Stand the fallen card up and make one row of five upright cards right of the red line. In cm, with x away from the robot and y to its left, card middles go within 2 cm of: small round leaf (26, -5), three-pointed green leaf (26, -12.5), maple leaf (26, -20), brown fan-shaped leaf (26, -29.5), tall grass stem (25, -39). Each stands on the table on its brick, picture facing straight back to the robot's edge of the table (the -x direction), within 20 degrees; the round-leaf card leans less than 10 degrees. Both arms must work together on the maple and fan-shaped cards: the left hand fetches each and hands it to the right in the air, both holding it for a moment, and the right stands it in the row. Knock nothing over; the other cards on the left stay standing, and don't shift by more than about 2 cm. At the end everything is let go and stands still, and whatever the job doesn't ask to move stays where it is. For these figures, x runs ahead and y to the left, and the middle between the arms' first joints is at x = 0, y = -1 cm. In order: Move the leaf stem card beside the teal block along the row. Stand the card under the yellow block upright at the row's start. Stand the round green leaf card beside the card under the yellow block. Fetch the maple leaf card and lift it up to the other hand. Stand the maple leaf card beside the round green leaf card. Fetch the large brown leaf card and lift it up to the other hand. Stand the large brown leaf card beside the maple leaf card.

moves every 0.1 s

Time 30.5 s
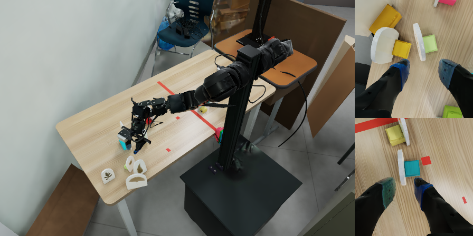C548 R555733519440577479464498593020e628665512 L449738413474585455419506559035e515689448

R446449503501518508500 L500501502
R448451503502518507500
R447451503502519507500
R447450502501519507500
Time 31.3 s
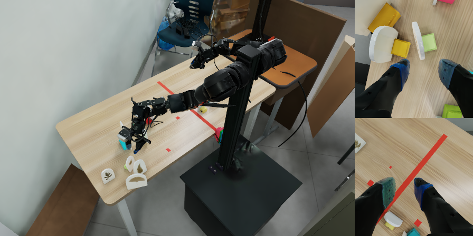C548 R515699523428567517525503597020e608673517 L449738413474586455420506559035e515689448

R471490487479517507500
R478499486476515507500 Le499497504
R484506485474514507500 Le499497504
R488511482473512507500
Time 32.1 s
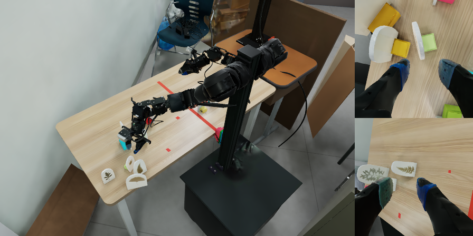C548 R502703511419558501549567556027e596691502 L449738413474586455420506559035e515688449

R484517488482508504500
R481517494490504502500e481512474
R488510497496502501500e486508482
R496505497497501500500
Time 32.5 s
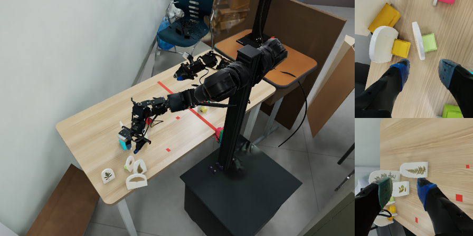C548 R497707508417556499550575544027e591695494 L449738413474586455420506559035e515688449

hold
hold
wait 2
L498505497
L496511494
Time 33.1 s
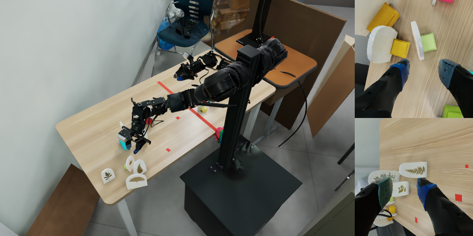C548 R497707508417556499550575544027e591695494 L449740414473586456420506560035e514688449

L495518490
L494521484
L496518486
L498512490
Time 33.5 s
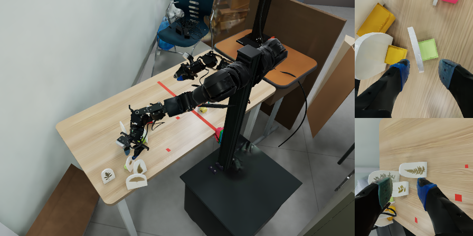C548 R497708508417556499550575544027e591695494 L447746411473586456420506560035e512689445

L499505494499500500466
L500501495499500500466
L500500495499499500480
L500500496
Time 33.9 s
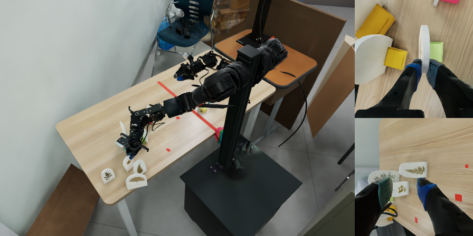C548 R497708508417556499550575544027e591695494 L446747410473585456421506561005e511689444

L500499496
L500499496
L500499496
L500500498
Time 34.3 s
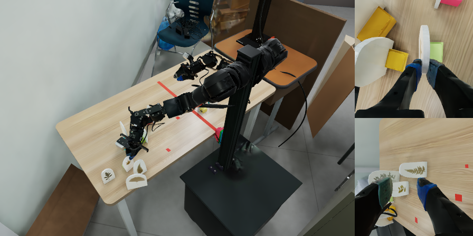C548 R497708508417556499550575544027e591695494 L446747409473585455420507560005e511689444

hold
hold
L500492500
L499485500
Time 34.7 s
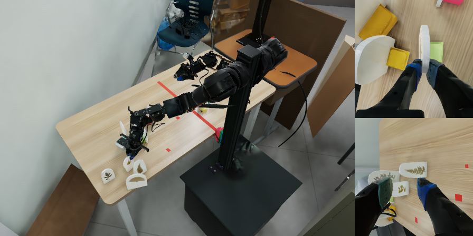C548 R497708508417556499550575544027e591695494 L447746408474586455420507559005e512689444

L492470507492507505496
L487462518486514509496
L484464527483518511496
L482467525481518512496
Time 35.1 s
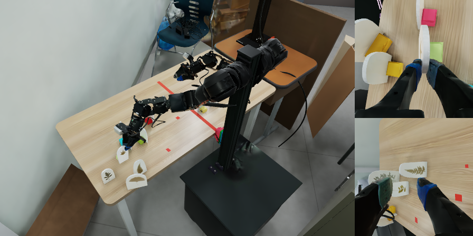C548 R497708508417556499550575544027e591695494 L441732413456571445430511570005e517690449

L482469524479519512496
L483471525479520511496
L483471526480519511496
L483471526480519512496
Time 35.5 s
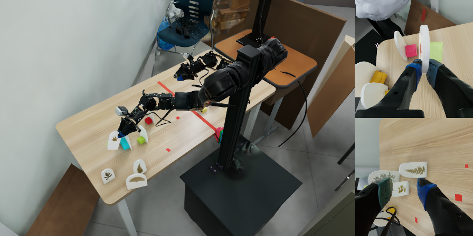C548 R497708508417556499550575544027e591695494 L434719422431544442447523581005e523692449

L484470527479520512496
L486473527479520511496
L490475529480520511496
L493476531481520510496
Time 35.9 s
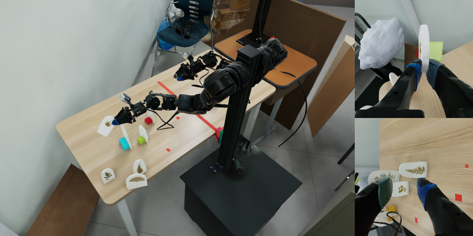C548 R497708508417556499550575544027e591695494 L428708431412516455464540584005e527695446

L501480534482522509496e514513477
L507482538482523509496e515515471
L520489542483525508496
L530494546486526507496
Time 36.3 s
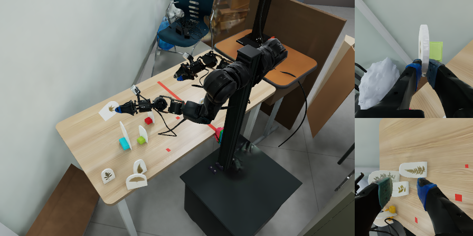C548 R497708508417556499550575544027e591695494 L432701446401497484485557581005e534699436

L542504549490525503496
L550512549492523500496e531505469
L553513548493523500496e526503467
L552514547493523499496
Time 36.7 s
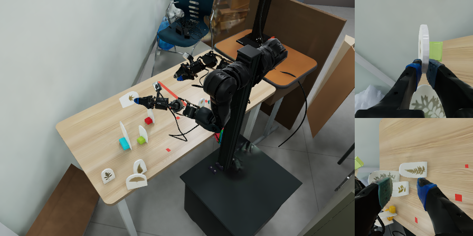C548 R497708508417556499550575544027e591695494 L451705466402496518511566574005e545701425

L551512545493522500496
L552512546493522499496e510498478
L554513549494523498496e503499478
L552512546494523500496
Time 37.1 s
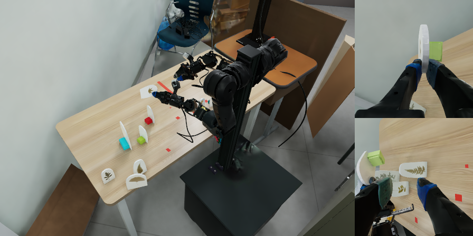C548 R497708508417556499550575544027e591695494 L471710484412500547533572561005e549701418

L551512544494522500496
L551513545493522500496
L540510535495517499496e487502495
L528507525497512499496e482503494
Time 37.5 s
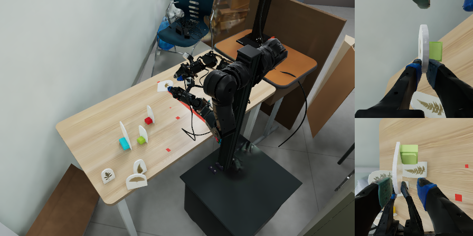C548 R497708508417556499550575544027e591695494 L488715499427506568547576544005e549700415

L512502513498506501496
L503499506
L500498502
L500498501
L500498502
L501499502
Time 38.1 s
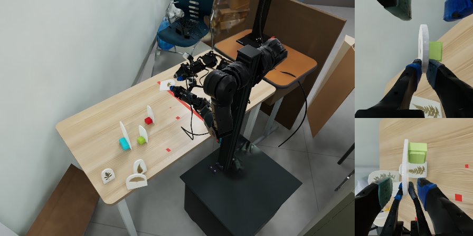C548 R497708508417556499550575544027e591695494 L490716501429506570548577542005e546701415

L501498501
hold
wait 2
R496502500501501501500
R492504500501502502500
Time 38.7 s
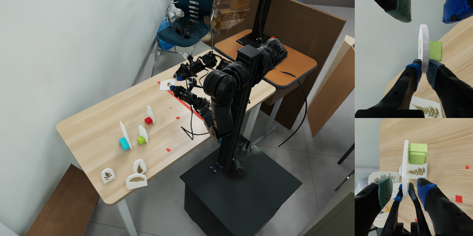C548 R496708509417555500550575544027e590695493 L490715501429506570548577542005e546701415

R486507499501503502500
R483510500502503501500
R483510498
R485509500
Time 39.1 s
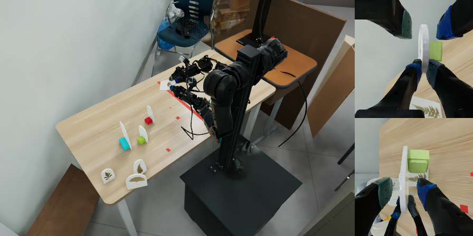C548 R490712508416554504550575543027e586696491 L490715501429506570548577542005e546701415

R489505501
R492504501
R496501501501500500473
R498500501501500500473
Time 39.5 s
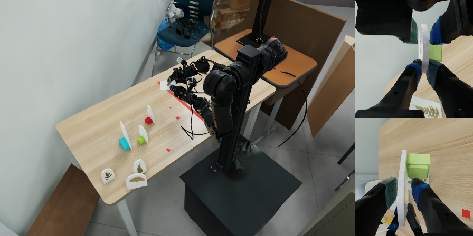C548 R488713508416554504550575543010e584695491 L490715501429506570548577542005e546701415

R499499501500500501486
hold
hold
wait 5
L499500500500500500517
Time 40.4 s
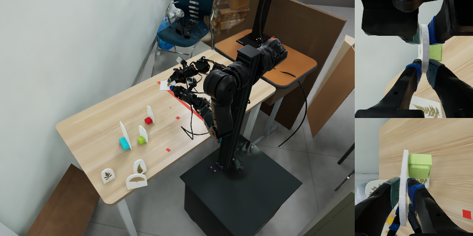C548 R488713508416554503550575543006e583695491 L490715501429506570548577542007e546701415

L499500500500500500517
L500500501500500500513
hold
hold
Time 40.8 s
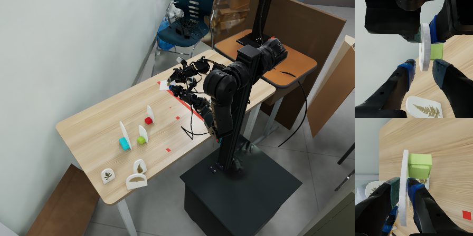C548 R488713509416553504550575543006e583695491 L490715501429506570548577542021e546701414

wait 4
L507500493
L514499486
L525500476
L531500471e506490465
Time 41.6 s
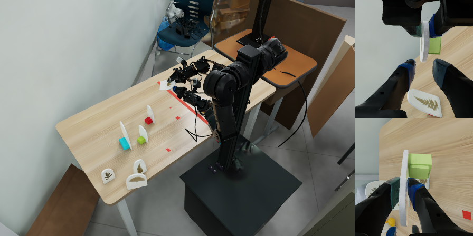C548 R488713509416554504550575543006e583695491 L496714495428505570548577543021e550699409

R500495510503499500496 L515503469499497497500e499492470
R499489519505499500496 L498503472499494495500
R499479541511498501496 L480504458500484490500
R499473555514497502496 L471506443500478486500
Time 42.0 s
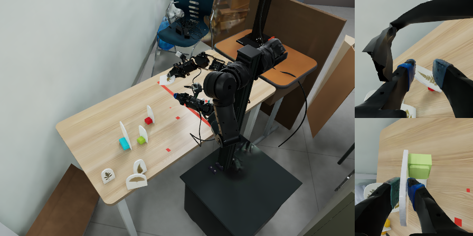C548 R487709514415553504547572550006e582693496 L496715484423511562549573548021e551696401

R507473564517493499496 L468508434499476484500
R514477560518488496496 L468506434499476484500
R525491545518484491496 L469506434499476484500
R531503528516482487496 L469505434499477485500
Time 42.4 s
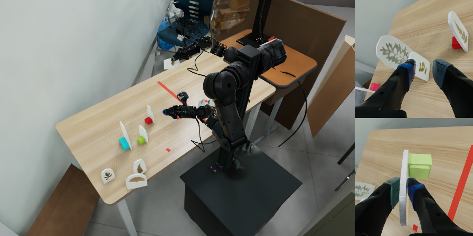C548 R494700538418557502538552576006e584681511 L482719455411535529545560567021e554691394

R536516510513480483496 L469505434500477485500e495493486
R539522502512480482496 L470505434501476485500
R539523496511479482496 L474507436504475485500
R540525492511479481496 L478509436506475486500
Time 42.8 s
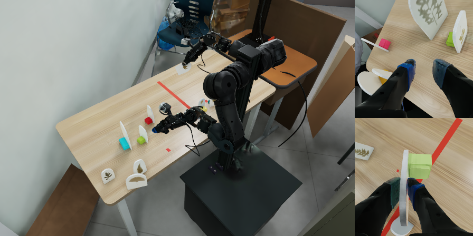C548 R509709537437577491524530592006e590677516 L471723429417555501532546583021e553690391

R539523490511479481496 L482511438509475488500
R539523490510478482496 L485512440511475489500
R539523490510478482496 L491516442513476488500
R540524491511479481496 L492516445514476490500
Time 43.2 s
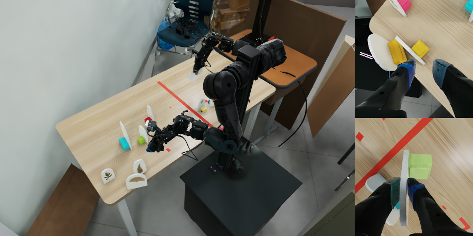C548 R525718534463592488500513599006e594675517 L467730407430570486507526596021e551690391

R539525490510478481496 L494516446514476491500
R539525489510478482496e511491506 L495517448515476491500
R541526488510478481496e512490506 L496512459511482493505
R542525489510478481496 L497508471507487495505
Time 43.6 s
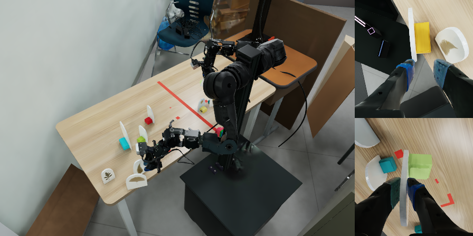C548 R541728530492600495472503596006e598673519 L466735389444580481481509598024e548692392

R539523490510478481496 L498504487504494498500
R540524489509478481496 L498501495
R541526486508478481496e506500500 Le498497496
R542526487509478481496e505502499
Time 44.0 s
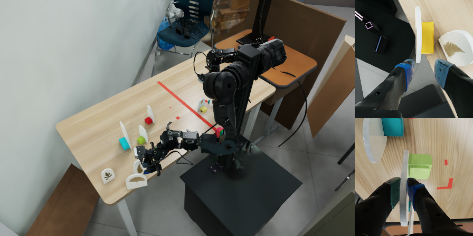C548 R555736527515599508448501585006e600673519 L465736388445582482477506597025e547692391

R536529490508481483496 L499499499
R528532490505485487496
R517527490501492492496
R508519494499497496496
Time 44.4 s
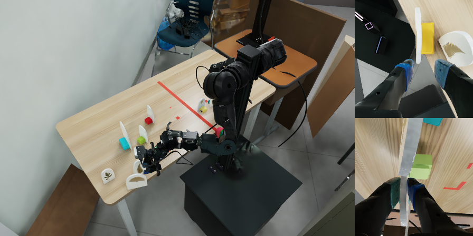C548 R566748524529593522431505573006e600677516 L465736387445582482477506597025e547692391

R501509498e500509493
R501504498e502507495
R501503496
R501502498
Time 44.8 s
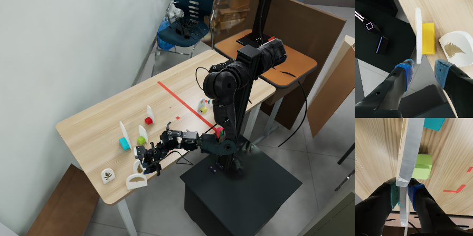C548 R566749524530593522431505572006e600678515 L465736387445582482477507597025e547691391

hold
R501501498
R500501499
hold
hold
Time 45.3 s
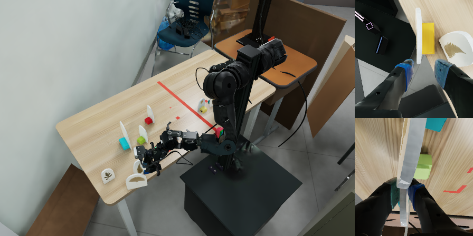C548 R566749523530593522431505572006e600678515 L465736387445581482477507597025e547691391

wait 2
R500502500 L496504498
R500504500 L491508496500498499500
R500505500500501501496 L487514495
R500505499 L484517496
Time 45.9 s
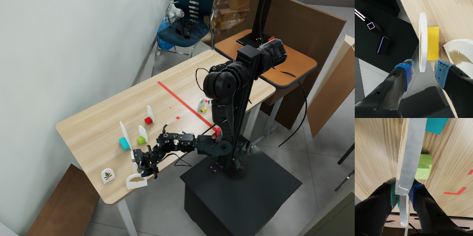C548 R566751523529593521431505572006e600679515 L462740385446582480475508597025e543692391

R501503500500500500517 L489516497
R500501500500500500517 L493512499
R500500500501500500513 L496505501500500500475
L497501502500500501475
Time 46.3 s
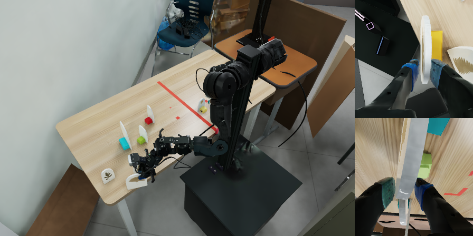C548 R566751524529593521431505573021e600679515 L459744384447582480475508597009e540693392

L498500503500500501488
L499500501500500500495
L500500501501500500495
L500500501501500500495
R498494499
